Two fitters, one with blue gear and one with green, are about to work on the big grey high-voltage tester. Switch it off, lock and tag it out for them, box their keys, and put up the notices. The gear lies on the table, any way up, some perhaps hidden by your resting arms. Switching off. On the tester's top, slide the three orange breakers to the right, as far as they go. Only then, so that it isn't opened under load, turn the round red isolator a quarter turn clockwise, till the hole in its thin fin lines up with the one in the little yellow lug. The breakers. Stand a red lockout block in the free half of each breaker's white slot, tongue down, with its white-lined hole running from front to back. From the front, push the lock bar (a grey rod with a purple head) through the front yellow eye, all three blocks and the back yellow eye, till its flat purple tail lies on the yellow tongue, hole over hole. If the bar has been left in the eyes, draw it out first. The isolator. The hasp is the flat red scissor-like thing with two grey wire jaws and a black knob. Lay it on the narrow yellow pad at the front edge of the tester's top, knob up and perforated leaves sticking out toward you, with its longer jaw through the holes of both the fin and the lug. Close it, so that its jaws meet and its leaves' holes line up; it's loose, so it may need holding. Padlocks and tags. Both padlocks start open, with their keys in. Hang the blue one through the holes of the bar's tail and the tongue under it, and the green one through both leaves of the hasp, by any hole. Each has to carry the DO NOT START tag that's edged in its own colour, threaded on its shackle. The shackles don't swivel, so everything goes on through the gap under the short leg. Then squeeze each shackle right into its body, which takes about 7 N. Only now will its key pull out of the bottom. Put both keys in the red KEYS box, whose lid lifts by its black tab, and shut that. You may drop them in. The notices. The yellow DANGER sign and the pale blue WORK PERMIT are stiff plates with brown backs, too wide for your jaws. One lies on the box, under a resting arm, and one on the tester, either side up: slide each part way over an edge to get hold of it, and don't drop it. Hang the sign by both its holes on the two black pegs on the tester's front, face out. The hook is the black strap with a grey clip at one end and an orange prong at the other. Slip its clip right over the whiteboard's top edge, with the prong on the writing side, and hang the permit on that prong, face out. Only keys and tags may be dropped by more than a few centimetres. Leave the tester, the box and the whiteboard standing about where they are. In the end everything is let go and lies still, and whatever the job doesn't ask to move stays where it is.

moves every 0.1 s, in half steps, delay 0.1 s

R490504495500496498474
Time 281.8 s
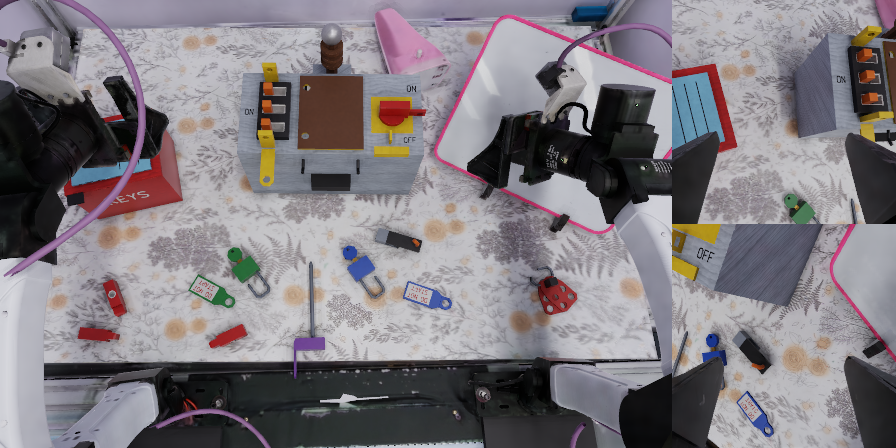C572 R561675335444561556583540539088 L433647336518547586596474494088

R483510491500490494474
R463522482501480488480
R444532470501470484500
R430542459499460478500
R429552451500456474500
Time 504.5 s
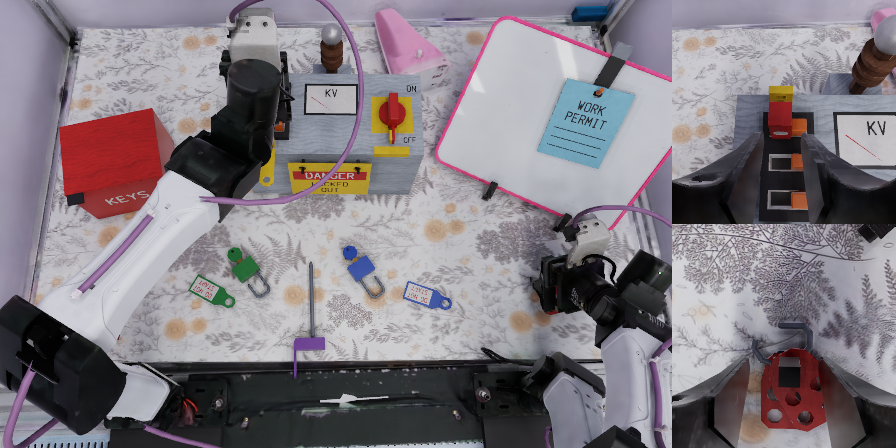C572 R597719297483576563597502524051 L475661361501536593600500499025

R508502499496504496500
R506502498
R504502500
hold
hold
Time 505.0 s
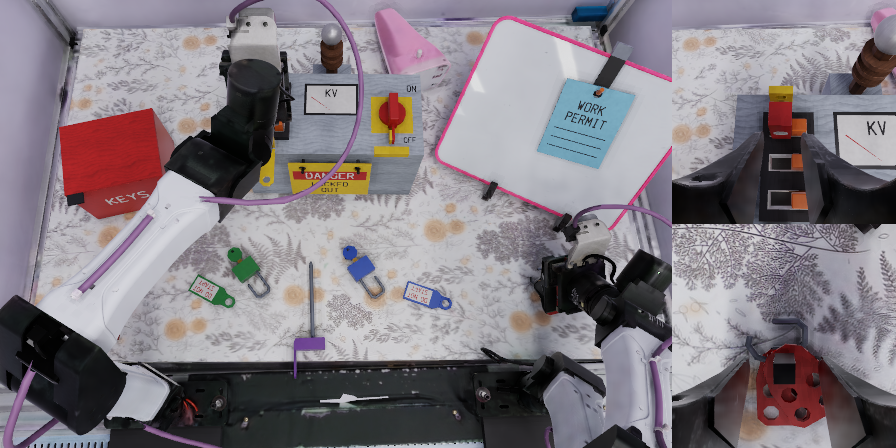C572 R598720297486577562598500522051 L475661361501536593600500499025

hold
hold
hold
R500498502502500500460
R500498500502500500460
R500498500502500500465
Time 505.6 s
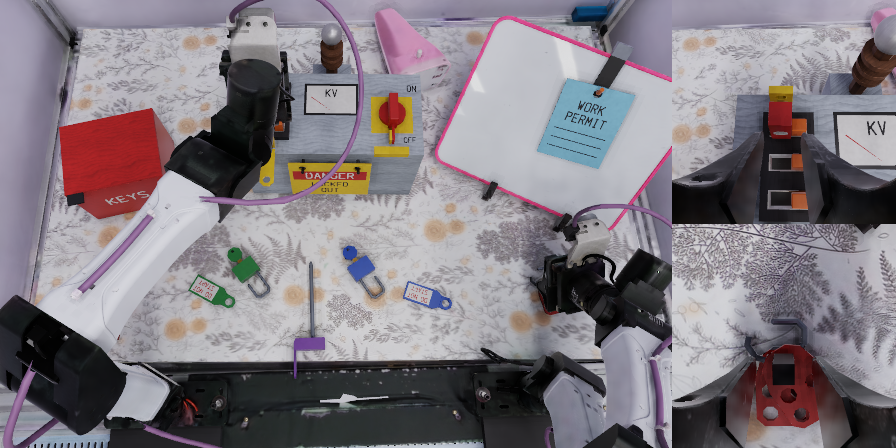C572 R598720297486577562598500522028 L475661361501536593600500499025

R498498500502500500493
R498498500502500500493
R498498500500500500493
R498484498
R498468498
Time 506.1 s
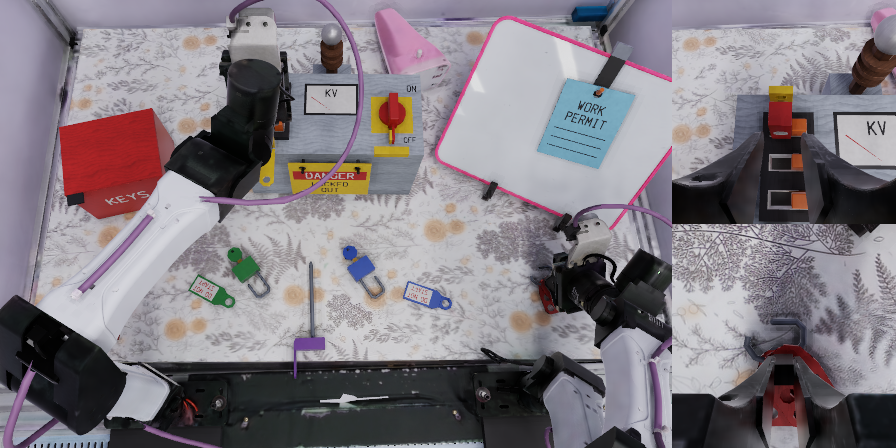C572 R598719297486577562598499522014 L475661361501536593600500499025

R498444498
R500424500
R489412511492500503490
R477410521481502509490
R459408539473506510490
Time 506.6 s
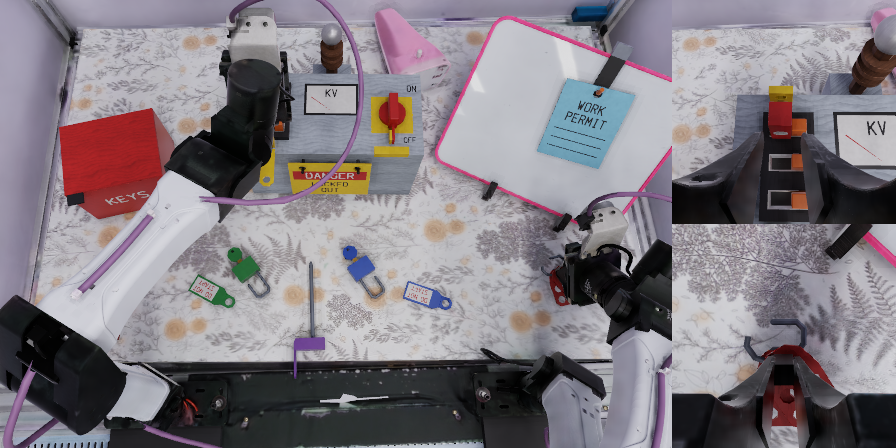C572 R598705301486575564597497524013 L475661361501536593600500499025

R453408553467514510490
R442418558465520508490
R438422560466526504490
R430426558474530498490
R426430555478532497490
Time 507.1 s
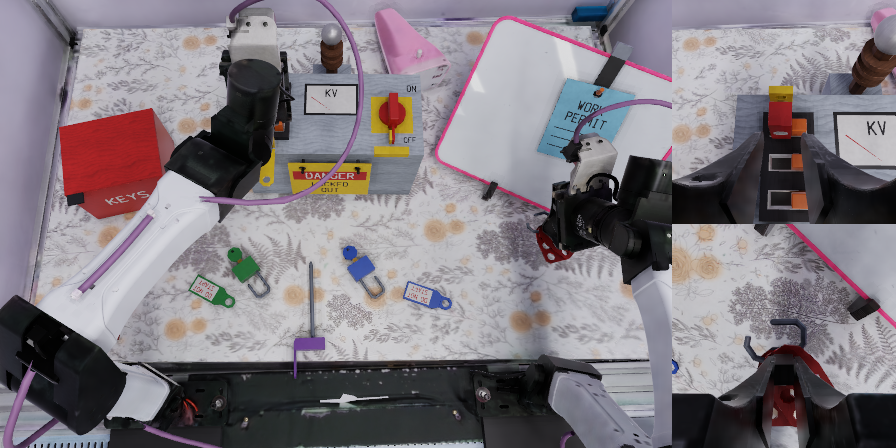C572 R584687317483583553597505524013 L475661361501536593600500499025

R429444544482530495490
R440454534486530493490
R446464529488528493490
R471478514490524493490
R467476516494522494490
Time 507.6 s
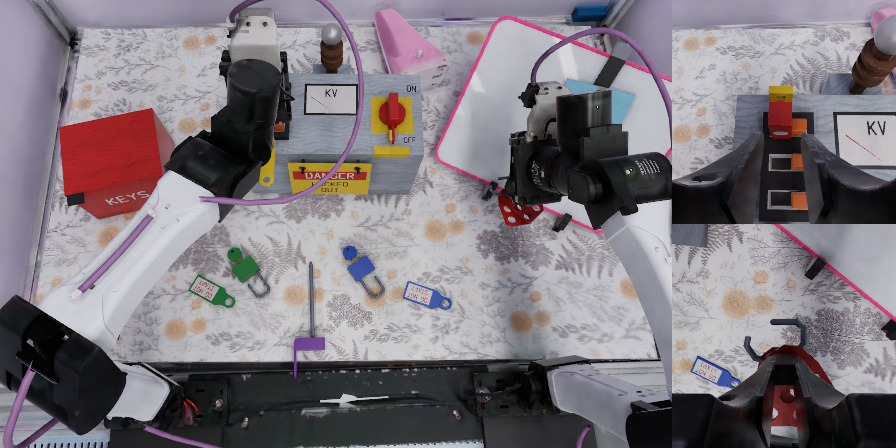C572 R568678326486586549599506516014 L475661361501536593600500499025

R461474516497520492490
R440466522499518492490
R455474519500514494490
R459478513500516494490
R457478509501518492490
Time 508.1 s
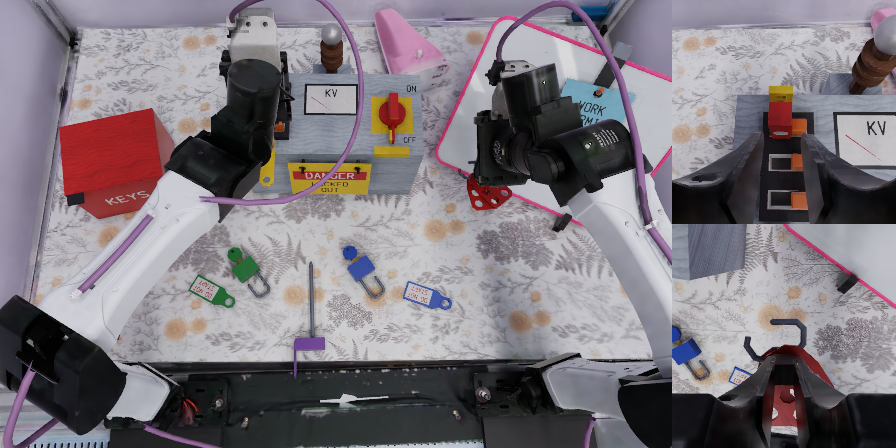C572 R556673329489586549599507510014 L475661361501536593600500499025

R441468514503516492490
R451474511505512492490
R455484509503514492490
R457490507503518490490
R443486512505516490490
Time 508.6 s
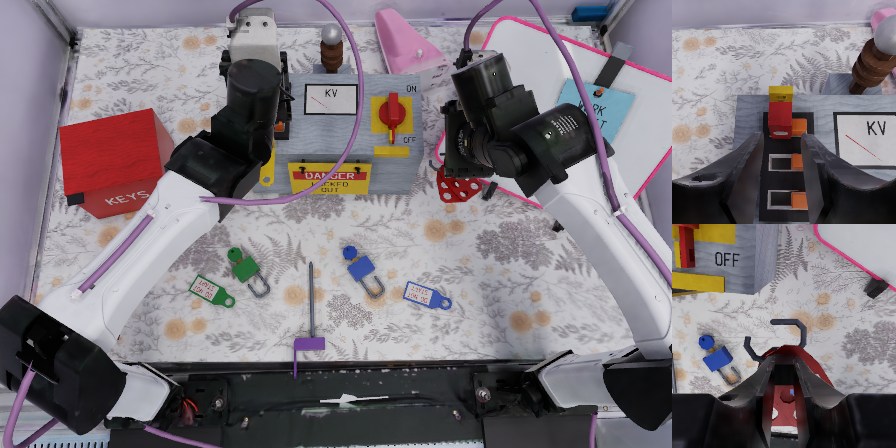C572 R544669331491586551600506507014 L475661361501536593600500499025

R433498510503514490490
R445506509503514488490
R463512512501516486490
R481508511501514486490
R499506518503512488490
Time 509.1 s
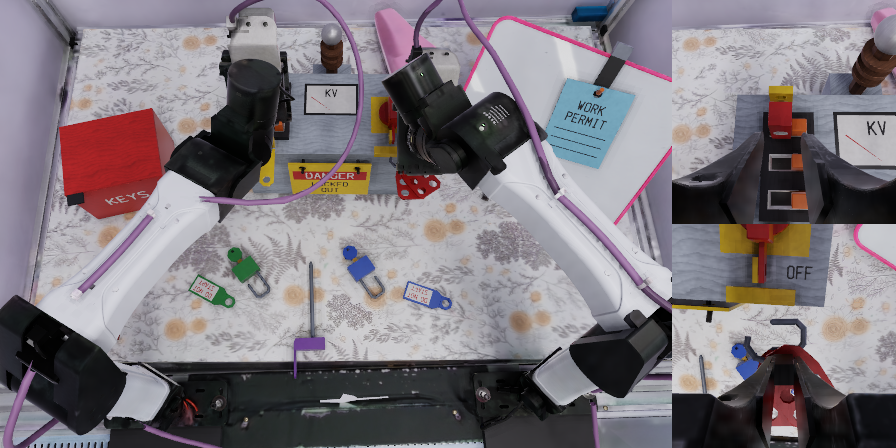C572 R528671333495586551600504504014 L475661361501536593600500499025

R510506525503510490490
R516506527505508490490
R514504529505508492490
R514504527505506492490
R514500531506506492490
